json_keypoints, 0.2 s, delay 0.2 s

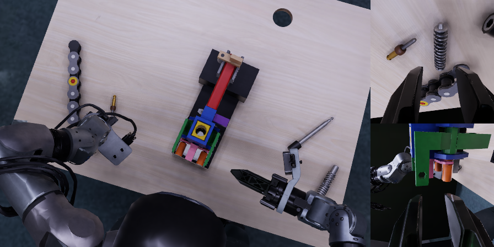R 193 -65 197, 14 97 -18, 3 -19 -98, 21. L 211 255 56, 18 21 -96, -88 47 -6, 30. Camera 112 11 1082, 16 5 -99, 32 -95 0
{"right": {"points": [176.8, -182.2, 219.2, 192.6, -61.5, 217.1, 193.9, -69.2, 177.3]}, "left": {"points": [189.9, 229.9, 171.5, 189.1, 267.1, 54.7, 233.4, 243.2, 57.7]}}

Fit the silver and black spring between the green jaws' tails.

{"right": {"points": [176.8, -182.2, 219.0, 192.5, -61.5, 217.4, 193.9, -69.2, 177.1]}, "left": {"points": [188.1, 231.5, 171.2, 186.2, 270.3, 54.7, 231.5, 245.9, 57.2]}}
